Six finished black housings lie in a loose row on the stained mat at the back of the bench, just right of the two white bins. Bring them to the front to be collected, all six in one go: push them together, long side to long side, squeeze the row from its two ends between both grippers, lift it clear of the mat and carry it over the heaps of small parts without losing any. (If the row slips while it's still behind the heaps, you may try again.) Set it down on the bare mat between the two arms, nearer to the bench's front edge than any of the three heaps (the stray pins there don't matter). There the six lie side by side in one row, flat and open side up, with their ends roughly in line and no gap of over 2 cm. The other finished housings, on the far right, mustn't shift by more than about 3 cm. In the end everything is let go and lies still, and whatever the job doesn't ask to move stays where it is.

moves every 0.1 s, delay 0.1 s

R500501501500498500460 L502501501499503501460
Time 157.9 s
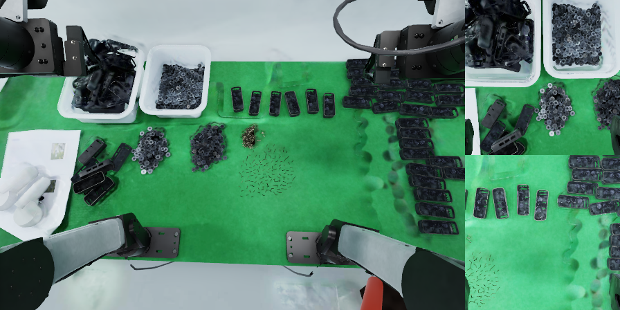C569 R563581316500589546600502496098 L429578321499589546600501500098

R501503502500496499460 L504502502499506501460
R501506505499491498460 L509506504498514502460
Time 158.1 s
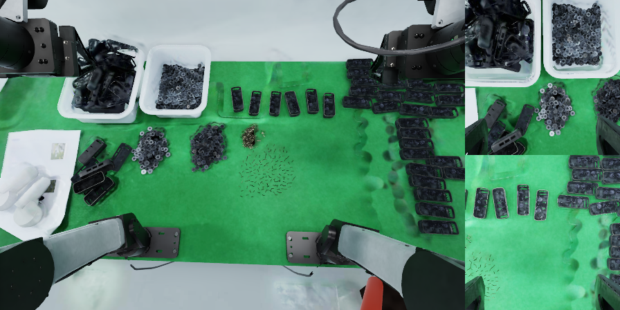C569 R563581316500589546600501497059 L429578321499589545600502499059

R501509509499486498467 L514508506497521503468
R502514514499482497480 L524512509496526504480
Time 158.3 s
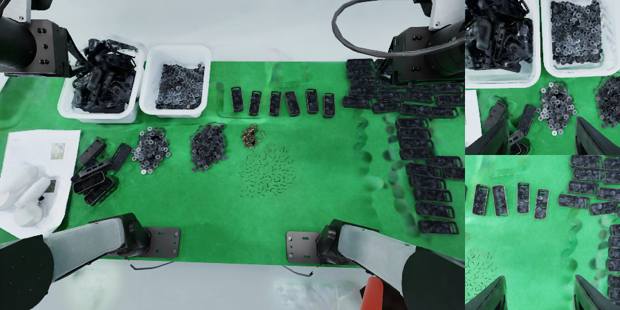C569 R563582316499590545600500501040 L430579322500590544600503494040

R502517516499480497495 L531515512496529504495
R502520518499479497500 L536517513497529504500
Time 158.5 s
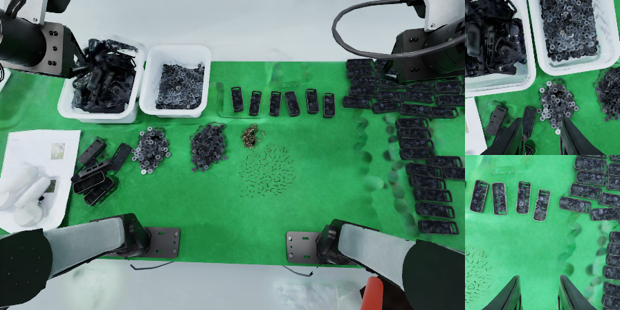C569 R564586318497590543599498511027 L434582324504591541597505478028

R503522519499479497500 L537520515497528504500
R501516513500484498500 L528515511498520502500
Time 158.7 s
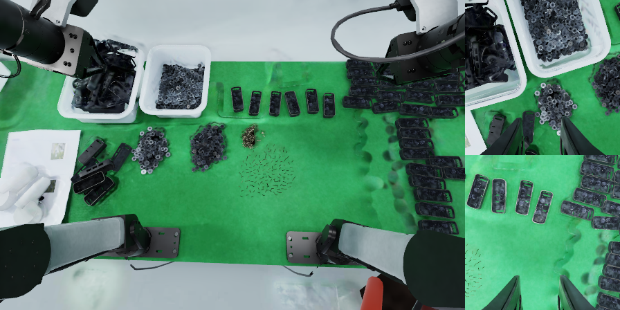C569 R565590321494591541598497520027 L440585327508592538593507464028

R501516513500484498500 L528516511497520502500
R502517515501483498500 L531518513497522502500
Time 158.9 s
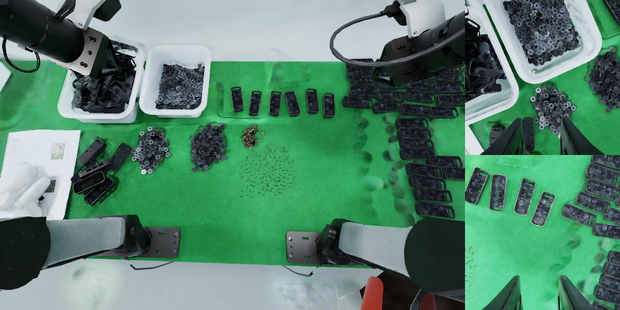C569 R565592323493591540596496527027 L443587328509593536589508456028

R502515513500486499500 L527515511498518502500
R502519512499485499500 L528517511498519502500
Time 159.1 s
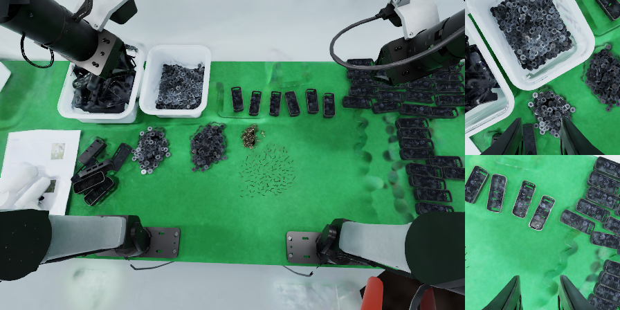C569 R566596325491592539594495534027 L448591331512594532584508446028

R502519514500483499500 L531517512498522502500
R501516511500486499500 L526515509498518502500
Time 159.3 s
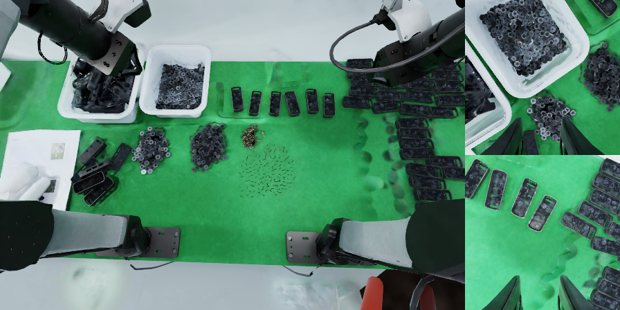C569 R567598327489592538591494540027 L452593332513594530579509439028

R501519512500485499500 L527517511497519502500
R502520514501483498500 L531516513499522502500
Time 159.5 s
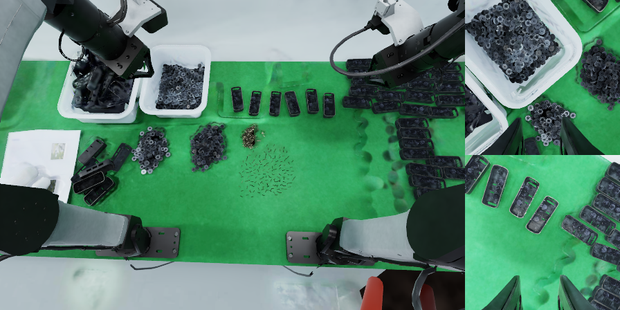C569 R567601328488592536588494546027 L455596333514596526573508432028

R501516511500486499500 L526512512499518501500
R501520510499485499500 L528511514500520501500
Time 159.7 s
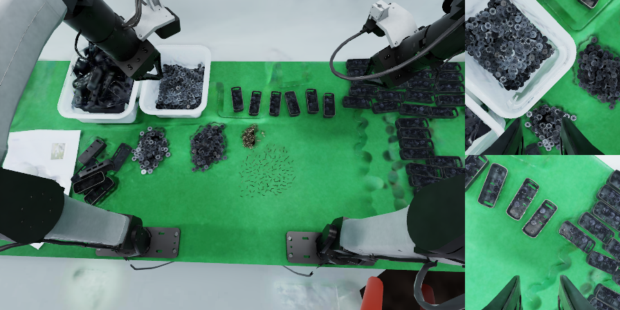C569 R568605330486593534585493553027 L459601335514597521565507425028

R502521512500484499500 L531509516501522501500
R501518510501487499500 L528506513502519500500
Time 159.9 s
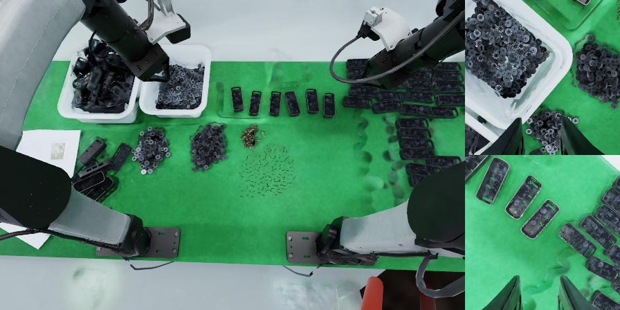C569 R568607331485593533582492557027 L461603336514597519560507421028

R501521509500486499500 L529511514501520500500
R501522511500484499500 L531512516501522500500
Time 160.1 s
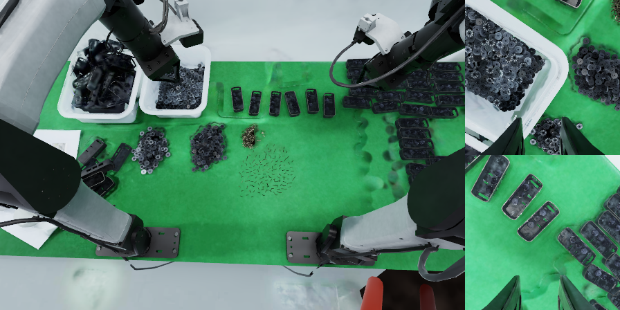C569 R569610332484594532578492562027 L465606338515598516552506415028

R501518509500486500500 L527509514501518500500
R501522508499485500500 L528513514500520500500
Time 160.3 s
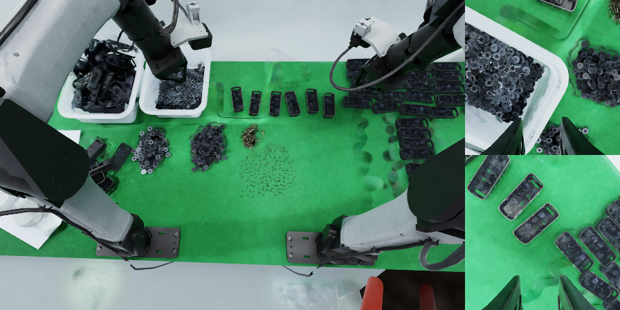C569 R570615334483594529572492569027 L470611340515598512541505409028

R502522510500484499500 L531514515500522500500
R501519508500487499500 L527510512500519499500
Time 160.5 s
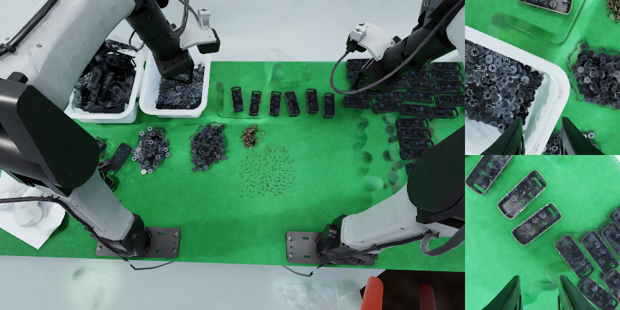C569 R570617335482594528569491572027 L472612342515598511536505407028

R501522507500486499500 L527516510499519500500
R501523508500484499500 L528517512500519500500
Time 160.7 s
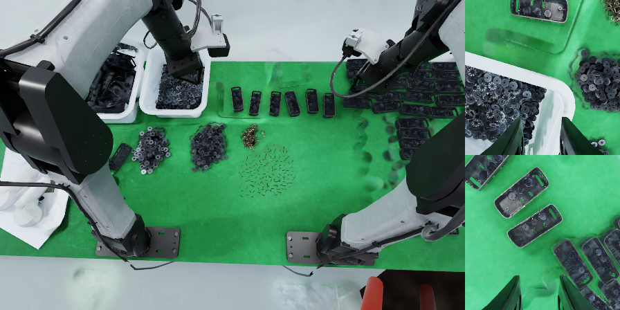C569 R571620336481595526564491577027 L476616344514599508527504404028

R500520506500486499500 L525513509500515499500
R500523506499485499500 L524519508500513499500
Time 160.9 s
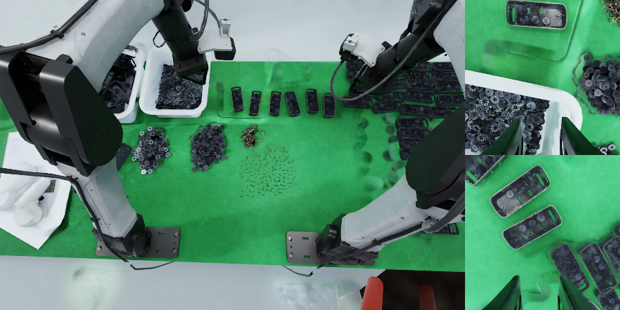C569 R571625337480595523557492582027 L480621346514599504516502401028

R500524507500483499500 L525521511501512499500
R500520506500486499500 L522516510501510499500
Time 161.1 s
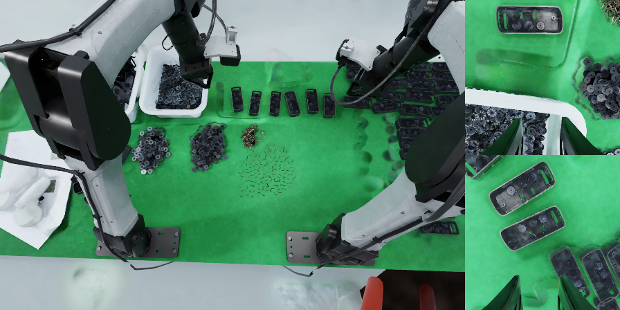C569 R572628338480596522551491586027 L482624347514599504512502401028

R500523505500485499500 L521522508500509499500
R499523504500485498500 L519523509502507498500
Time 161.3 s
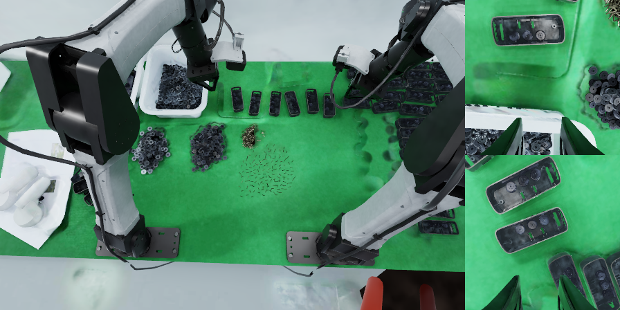C569 R572631339479596520547491588027 L484628347513599502508501400028

R499522503500487499500 L517520508502505498500
R499521501499487499500 L512524500499504499500
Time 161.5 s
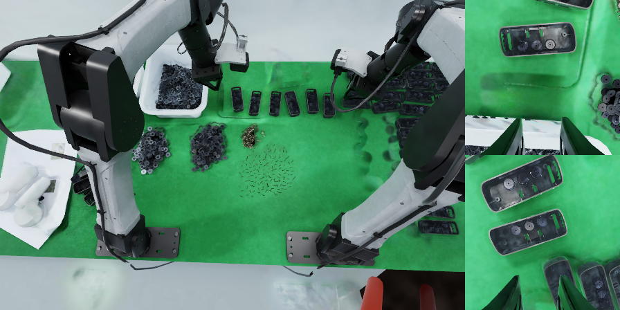C569 R573635339479596518539491591027 L487631351515599505506504400028

R500518501499487498500 L509526497497503500500
R500517501499487498500 L507526496497502500500
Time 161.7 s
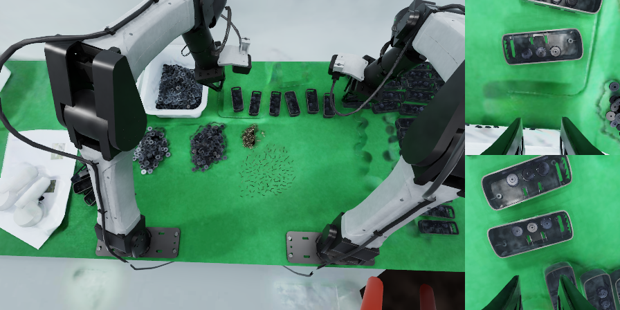C569 R573637339478596517534491594027 L488634351515599505505504400028

R500514501499489498500 L507522496497502500500
R500512501500490498500 L506518495
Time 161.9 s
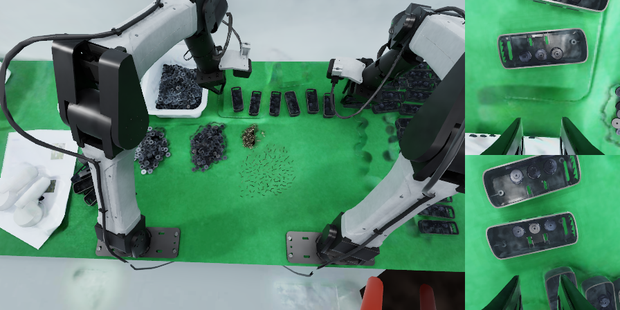C569 R573639339478596515531492595027 L488637351514599504505504400028

R500511502500490498500 L506515496
R500511501499490498500 L506515496
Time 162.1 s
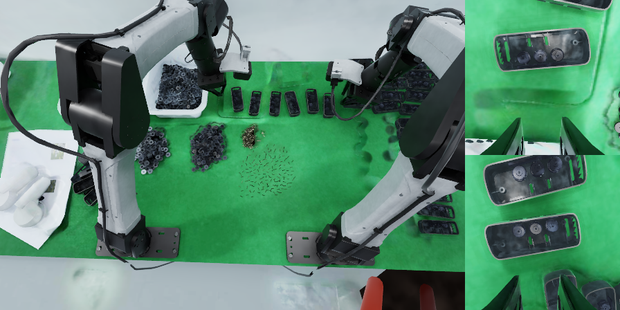C569 R573640339478596515526491596027 L488639351514599504505504400028

R500511500499490498500 L506516496
R500509501499491498500 L506515495
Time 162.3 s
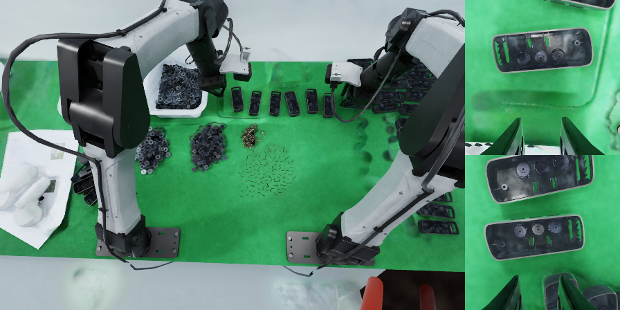C569 R574642339478597513522492597027 L488640351514599504505504400028

R499507502500492498500 L506514495
R499507502500492498500 L506513495
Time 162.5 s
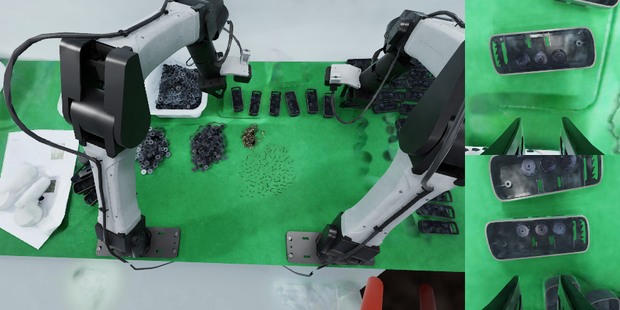C569 R574643339478597512519492598027 L488641351514599504505504400028

R499505503500493498500 L506511495
R499504503500495498500 L506509495
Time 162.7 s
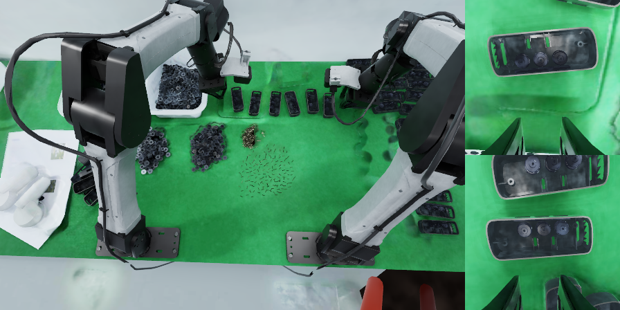C569 R574643339478597511516492598027 L488643351514599504505503400028

R499503503500496499500 L506508496
R498502504500497499500 L506507496
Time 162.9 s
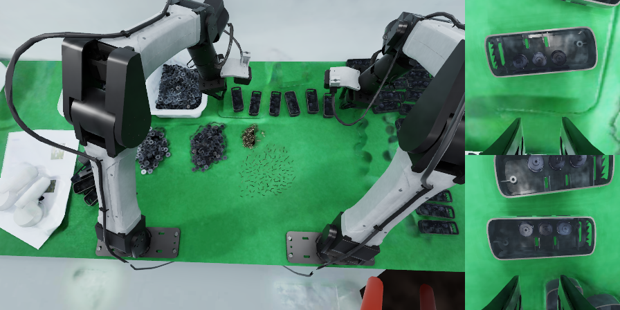C569 R574644339478597511515493599027 L488643351514599504505503400028

R498502504 L506507496
R498501504 L506507496
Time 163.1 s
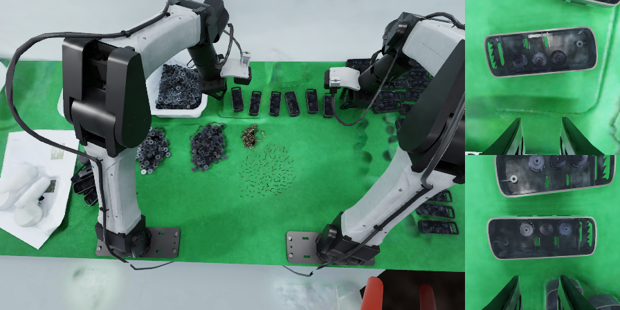C569 R574644339478597510515493599027 L488643351514599504505503400028

R498500504 L506507496
R498500504 L506507496
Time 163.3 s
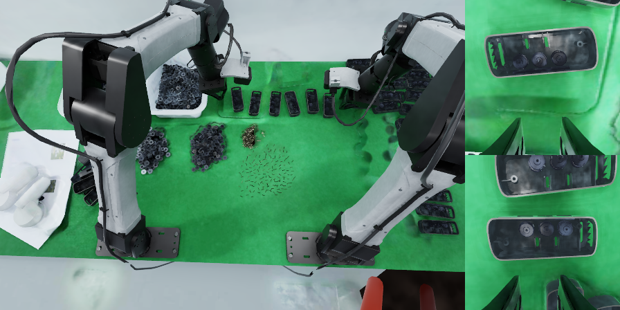C569 R574644339478597510515493599027 L488643351514599504505503400028

R498500504 L505506496
R498500504 L503503498
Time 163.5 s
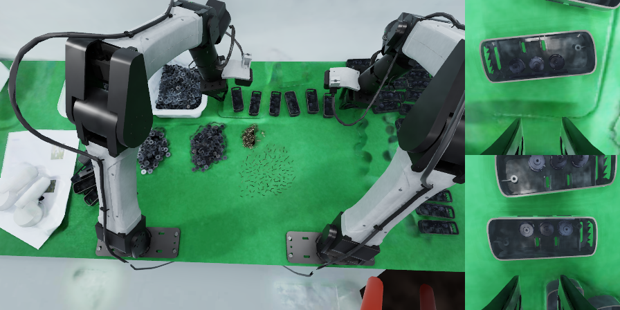C569 R574644339478597510515493599027 L489644350514599503504503400028

R499500504 L502501499
R500499504 L502501499
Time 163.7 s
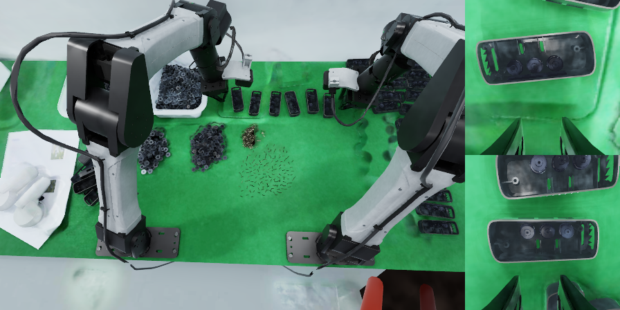C569 R574645339478597510513493599027 L489644350514599503504502400028

R501498504 L502501499
R501497504 L502501499
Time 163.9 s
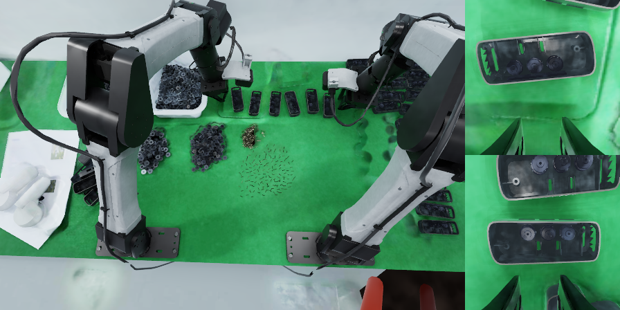C569 R574645339478597509513493599027 L489644350514599503504502400028

R501497504 L502501499
R500498503 L502501499
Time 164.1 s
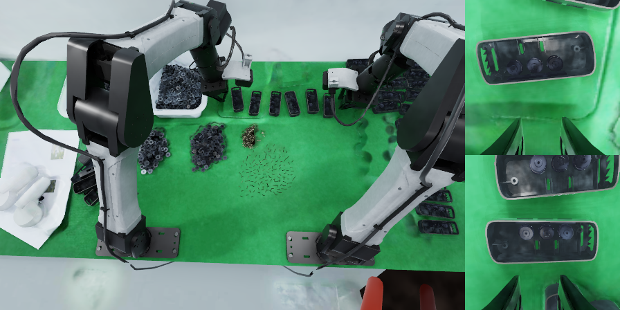C569 R574645339478597510513493599027 L489644350514599503504502400028

R500499502 L502501499
L502501499
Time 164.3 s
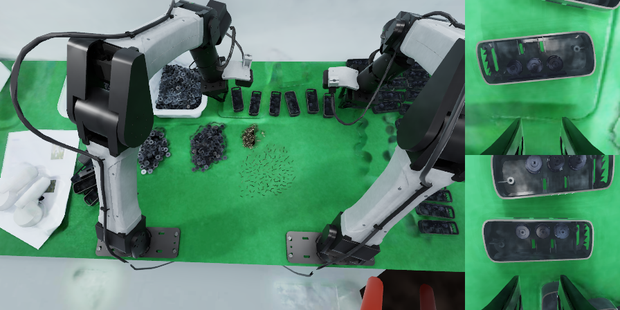C569 R574644339479597510513492599027 L489644350514599503504502400028

L502501499
hold
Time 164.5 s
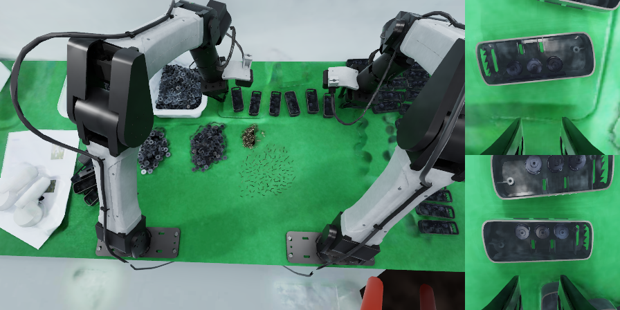C569 R574644340479597510513492599027 L489644350514599503504502400028

R501504500 L504504498
R502508500498500500500 L507507496
R503513499497500500500 L507511495
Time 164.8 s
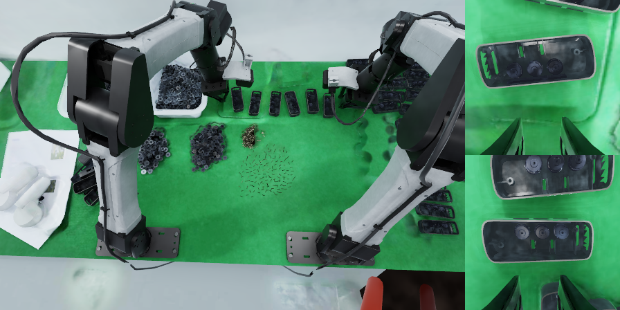C569 R574645340478597510513493599027 L490645350515599503503503400028

R503516499496500500500 L505514496
R503514499 L502514497
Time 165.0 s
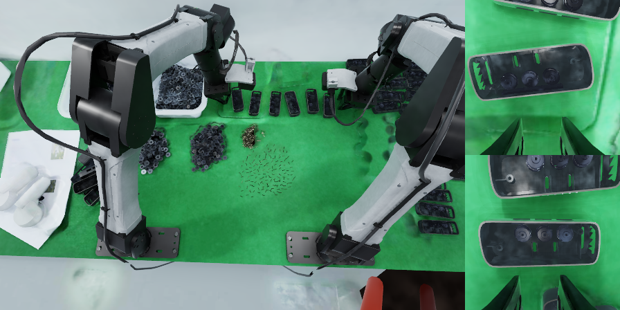C569 R574648339478597507512496599027 L492647349515599503502503400028

R503511501498500500500 L501512498
R502507501 L500508498
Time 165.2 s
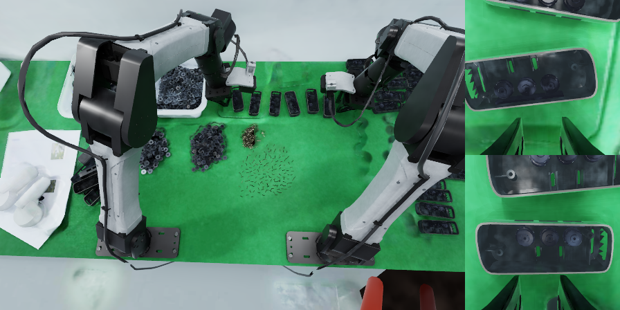C569 R574650339478597505512497599027 L492650349515599503501502400028

R502505501 L500505499
R500503501500500501500 L502501499500498499500
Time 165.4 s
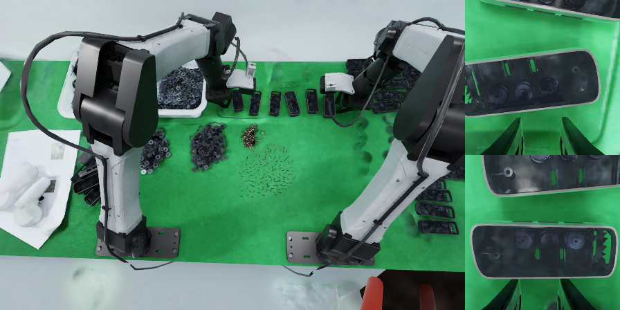C569 R574650339478597505512498599027 L492651349515599502501502400028

R498503501500500502500 L505499499500499497500
R493502501500500506500 L511497498499500494500
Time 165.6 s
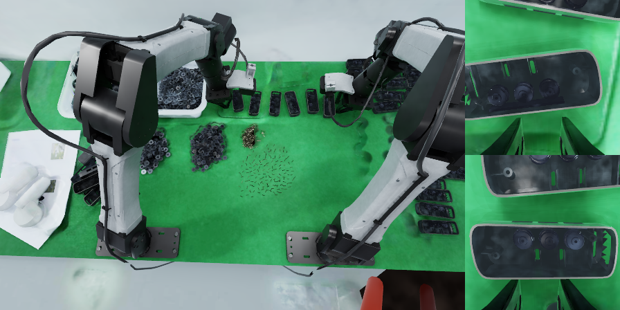C569 R574650339478597505512498599027 L492651349515599503501502400028

R488502501500500509500 L516495498499500491500
R483501502500500511500 L519495497499501489500
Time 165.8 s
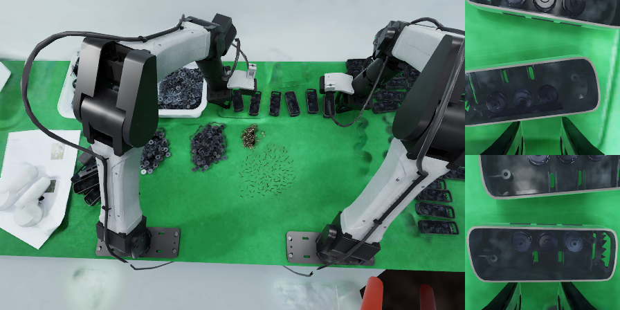C569 R573651340476597505511498599027 L494651349519598503501502400028

R480500501500499513500 L521495496499502488500
R477500500500499515500 L521494495499502488500
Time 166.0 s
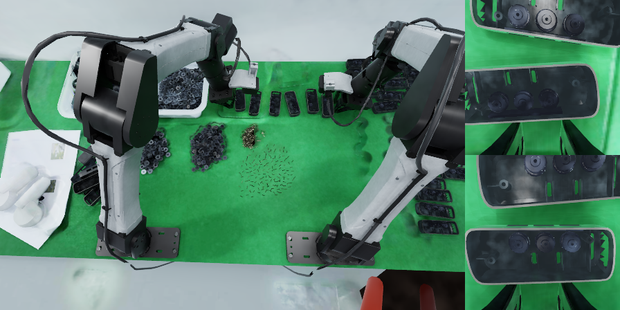C569 R572651340472596504511499599027 L497651349524597502500502400028

R475500500500499515500 L522494495499502487500
R474500500500499516500 L522493495499502487500
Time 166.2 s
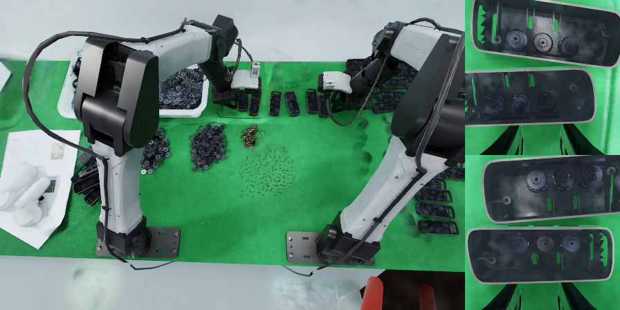C569 R569651340467594504511499599027 L500651349530595502499503400028

R474500500499499516500 L522493494498503487500
R475500500499499515500 L520493493498503488500
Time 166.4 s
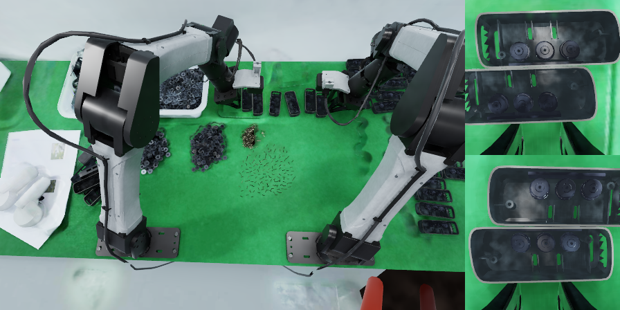C569 R567651340461592504510500599027 L503651349536593502498503400028

R477500500500499514500 L519494494498503489500
R481500500500499512500 L514496495498502491500
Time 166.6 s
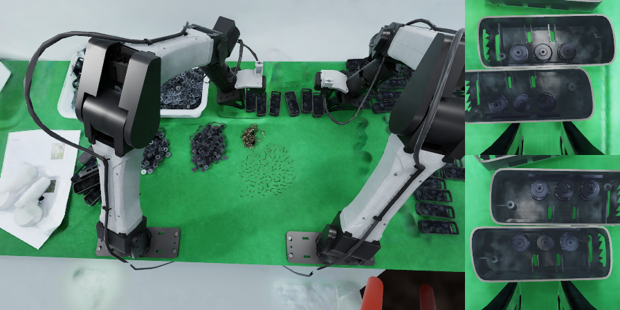C569 R564651341456590504510501600027 L506651348541591501497502400028

R484501499499499510500 L511497496499501493500
R488504499499499507500 L507502496499501496500
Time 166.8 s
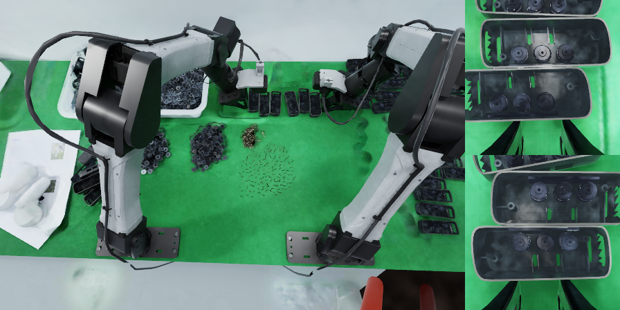C569 R563651341453588503509501600027 L507651348544590501496502400028

R490508499500500506500 L504505497
R491510498499500505500 L503507498
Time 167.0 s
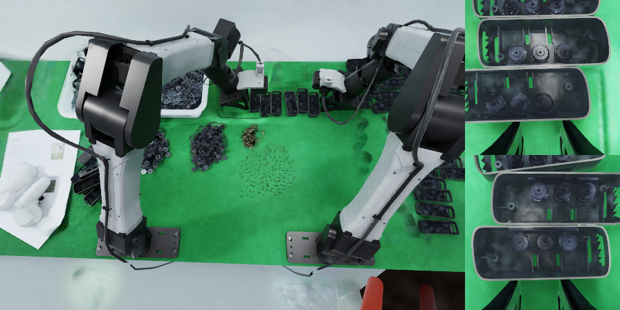C569 R562651341452588504509501600027 L508651348545589500496503400028

R491513496498500504500 L502509498
R488513495498500505500 L504508496
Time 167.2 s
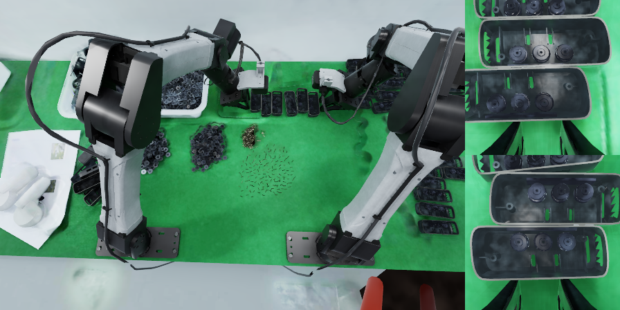C569 R562651341452587504509500600027 L509651348547588501496504400028

R485513495498499506500 L505507495498500500500
R483513493497499506500 L506506494498501500500
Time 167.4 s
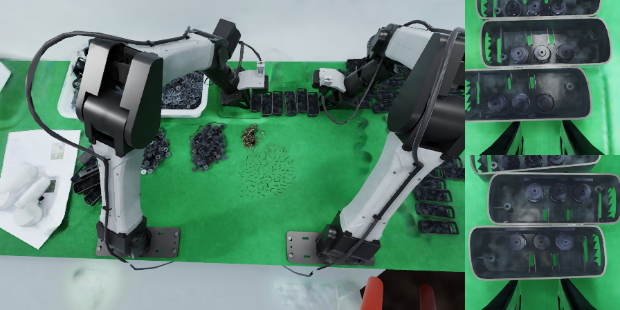C569 R562651342451587505509499600027 L509651348547588501495504400028

R483513492496499505500 L505506494
R487511490496499504500 L502506495
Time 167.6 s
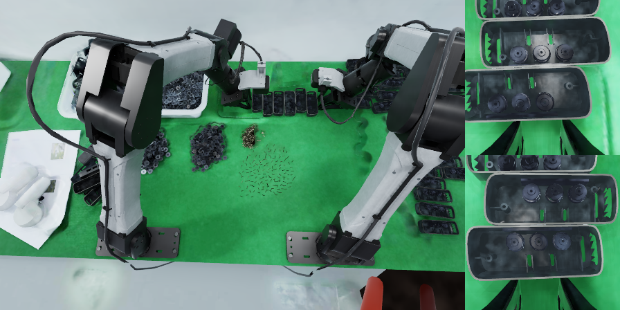C569 R561651343450587506509498600027 L509651348548588501495504400028

R491509490495500503500 L500506496497500501500
R493507490495500503500 L499506496497499501500
